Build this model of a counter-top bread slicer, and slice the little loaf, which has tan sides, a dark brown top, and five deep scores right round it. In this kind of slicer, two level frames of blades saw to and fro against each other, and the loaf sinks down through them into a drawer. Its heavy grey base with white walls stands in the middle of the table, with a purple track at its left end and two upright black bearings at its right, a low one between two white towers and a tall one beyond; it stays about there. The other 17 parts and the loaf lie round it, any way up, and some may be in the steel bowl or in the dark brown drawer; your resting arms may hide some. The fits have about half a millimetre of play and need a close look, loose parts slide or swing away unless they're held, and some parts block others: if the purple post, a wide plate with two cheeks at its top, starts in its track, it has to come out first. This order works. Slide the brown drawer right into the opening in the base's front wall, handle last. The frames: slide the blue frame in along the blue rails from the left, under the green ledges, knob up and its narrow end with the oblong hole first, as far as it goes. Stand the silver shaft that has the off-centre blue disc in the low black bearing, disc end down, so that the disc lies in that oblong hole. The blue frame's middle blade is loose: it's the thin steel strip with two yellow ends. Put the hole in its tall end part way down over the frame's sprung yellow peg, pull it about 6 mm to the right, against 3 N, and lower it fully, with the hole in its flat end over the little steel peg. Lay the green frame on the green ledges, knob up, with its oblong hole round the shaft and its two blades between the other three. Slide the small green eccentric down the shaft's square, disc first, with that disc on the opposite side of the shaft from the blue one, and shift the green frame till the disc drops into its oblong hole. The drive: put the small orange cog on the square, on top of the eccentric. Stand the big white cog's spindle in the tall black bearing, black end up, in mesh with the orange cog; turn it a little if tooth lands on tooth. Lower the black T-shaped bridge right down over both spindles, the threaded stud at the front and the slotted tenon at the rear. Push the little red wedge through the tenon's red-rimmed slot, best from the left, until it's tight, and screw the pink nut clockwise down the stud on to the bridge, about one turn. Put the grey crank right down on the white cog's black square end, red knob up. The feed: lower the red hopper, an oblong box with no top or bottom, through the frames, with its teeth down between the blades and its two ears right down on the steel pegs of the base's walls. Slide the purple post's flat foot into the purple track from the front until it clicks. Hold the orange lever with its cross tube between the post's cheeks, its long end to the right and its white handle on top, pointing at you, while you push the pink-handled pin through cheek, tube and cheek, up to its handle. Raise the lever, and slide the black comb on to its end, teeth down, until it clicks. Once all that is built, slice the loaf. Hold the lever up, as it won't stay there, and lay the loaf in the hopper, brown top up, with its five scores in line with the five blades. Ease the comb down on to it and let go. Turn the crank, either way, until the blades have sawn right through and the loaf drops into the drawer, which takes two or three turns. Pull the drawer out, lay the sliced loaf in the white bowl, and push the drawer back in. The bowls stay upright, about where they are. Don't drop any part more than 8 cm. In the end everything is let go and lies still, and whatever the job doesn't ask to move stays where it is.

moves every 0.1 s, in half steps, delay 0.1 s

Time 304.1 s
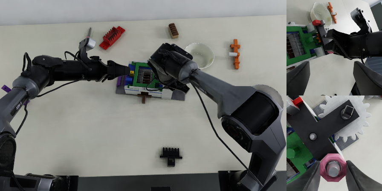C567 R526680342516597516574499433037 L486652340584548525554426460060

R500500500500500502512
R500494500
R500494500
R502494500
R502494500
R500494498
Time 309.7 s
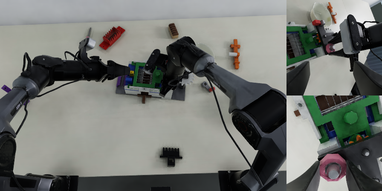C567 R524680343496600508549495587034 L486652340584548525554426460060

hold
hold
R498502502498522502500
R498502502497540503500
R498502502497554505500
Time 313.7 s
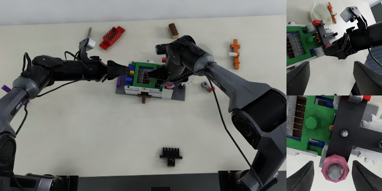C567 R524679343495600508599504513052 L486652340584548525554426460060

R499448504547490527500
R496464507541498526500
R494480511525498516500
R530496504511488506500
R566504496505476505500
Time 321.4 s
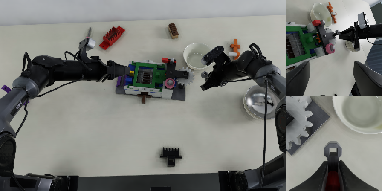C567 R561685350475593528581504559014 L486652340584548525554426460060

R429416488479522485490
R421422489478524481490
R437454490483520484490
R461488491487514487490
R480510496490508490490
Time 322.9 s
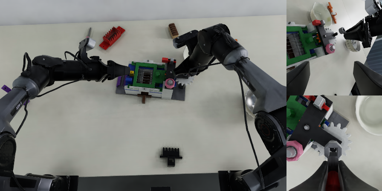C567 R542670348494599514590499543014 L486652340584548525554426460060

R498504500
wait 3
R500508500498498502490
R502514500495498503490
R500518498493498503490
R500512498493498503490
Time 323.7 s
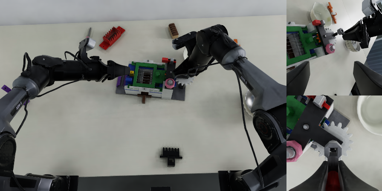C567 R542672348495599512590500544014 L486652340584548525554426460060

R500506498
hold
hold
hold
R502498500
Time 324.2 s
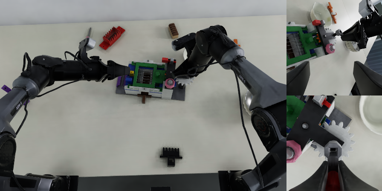C567 R542673348494599510590501544014 L486652340584548525554426460060

hold
hold
hold
R500504500
R500512500
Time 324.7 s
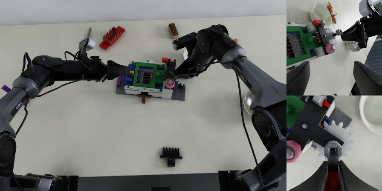C567 R542673348493599510590502544014 L486652340584548525554426460060

R500518500
R502524498
R502526500
R500528500
R500522498
R500522498
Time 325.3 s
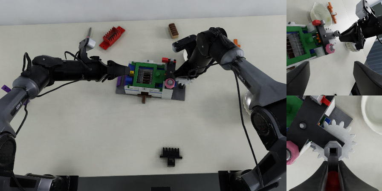C567 R542676348493599510590502544014 L486652340584548525554426460060

R500524498
R500522498
R500518498
R500514498
R500512498
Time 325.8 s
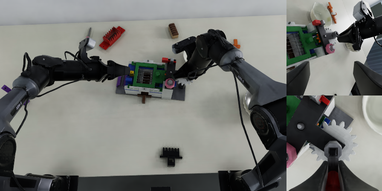C567 R542678348493599510590502544014 L486652340584548525554426460060

R500512498
R500510498
R500508498
R500508498
R500506498
R500506498
R500506498
R500506498
R500504498
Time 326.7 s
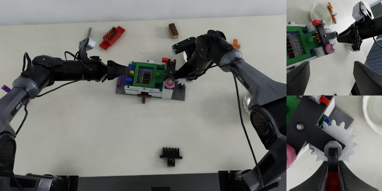C567 R542678348493599510590502544014 L486652340584548525554426460060

R500504498
R500504498
R500504498
R500504498
R500504498
R500504498
R500502498498500498516 L480530545510500512506
R500500498498500498516 L462560588521498525506
R500498498498500498512 L447582621530498533495
R499486504 L435590635535496538492
R501470504 L433590639537496539495
R501460504 L435588637537498539500
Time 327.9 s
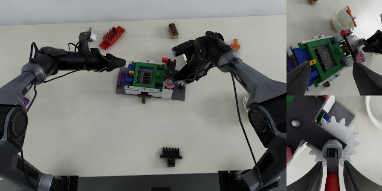C567 R543681347494600508590502544028 L479665358576557532565442451058

R502438500 L435588637537498539500
R502416500 L433586637537498539500
R502408500506500501500 L431586636537498539500
R504410501506500501500 L431584636537498539500
R502434500 L431582636538496539500
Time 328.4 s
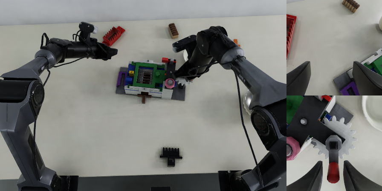C567 R543674347494600507590502544028 L468685385561565546575472441058

R502452500 L431582636538496539500
R502462502 L449552593527496526500
R501466504 L468520550515496514500
R501466504 L486496519507498504500
R501466504 L491486512506498501500
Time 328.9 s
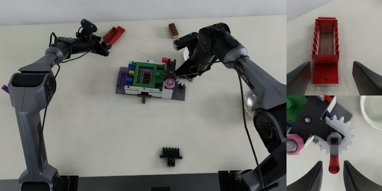C567 R543670346494599508589502545028 L459699403548566557578497438058

R501470504 L492488510
R502482502 L492490508
R502492500 L492492508
L494492507
L497494503
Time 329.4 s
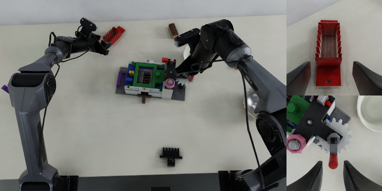C567 R543666347493599511589501545028 L458698404548565559579498438058

L498498502
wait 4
R500500500500500500500 L508510512
R502500500 L515518524502500500500
R502500500 L517524524
R500500500 L518532518
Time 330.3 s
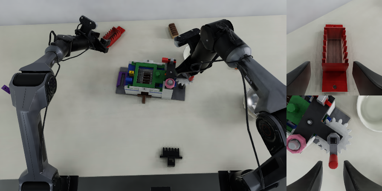C567 R543666347493599511589501545028 L457698408547564561579500439058

L522530511
L523528509
L521524507
L519522506
L519522506
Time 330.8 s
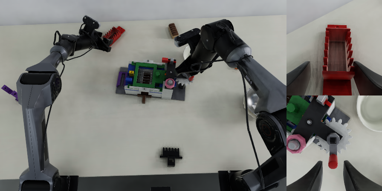C567 R543666347493599511590501545028 L459701411547564561580500440058

L519522506
L518520504
L515516499
L513512497
L511510496
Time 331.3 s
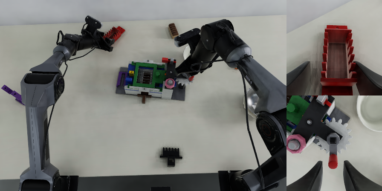C567 R543666347493599511590501545028 L461703413547564561580499439058

L511510496
L511512494
L510510494
L507506497
L502504498
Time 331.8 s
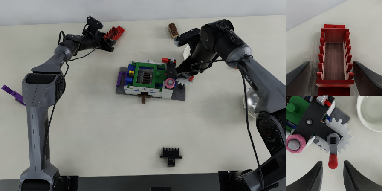C567 R543666347493599511590501545028 L462704412547564560579499439058

hold
hold
hold
hold
L500498500502500500460
L500498500502500500460
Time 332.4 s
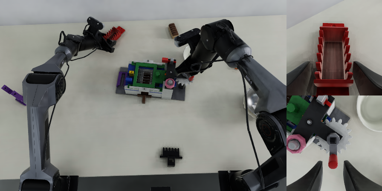C567 R543666347493599511590501545028 L462705412547565560579499439050

L500500500500500500460
L500500500500500500462
L500500500500498500462
L500500500500500500462
L500492500
L500484498
L500464498
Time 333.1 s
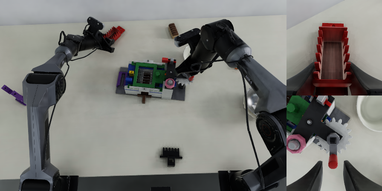C567 R543666347493599511590501545028 L462705412547565560579499439039

L498444500
L498448500
L500460500
L502476500
L502484498
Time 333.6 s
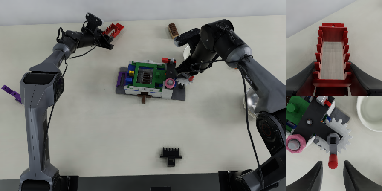C567 R543666347493599511590501545028 L462700412546565560580500440039

L502484500
L502484500
L500486500
L502486502
L500490502
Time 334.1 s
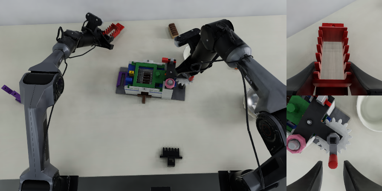C567 R543666347493599511590501545028 L462699412547565560579499439039

L500496502
hold
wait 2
R473482494509472506500 L511480470482486482490
R443466488516444512500 L522462437463474463490
R420452482523422517511 L530450412448464450490
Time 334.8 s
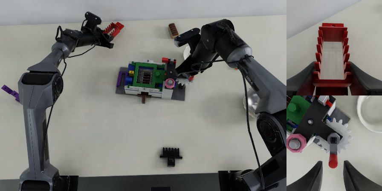C567 R542665346492599512587501550028 L462696410547565559581493442039

R406448479526416520511 L538448404443460444490
R403448483530416521506 L540450400439458444490
R405446483534416522500 L538450400439458444490
R405444485536416524515 L538450400437458443490
R403442485536416524515 L536450399437458443490
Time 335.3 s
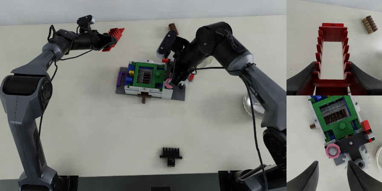C567 R524655341471594517545498589042 L469684391556567549582447478039

R403440483538416525508 L538448400437458443490
R401438482540418525500 L539448398436458445490
R403438483541418526500 L538448400436460445490
R403438483543420526500 L538446400434460447490
R432458491529446519500 L538446402434460447490
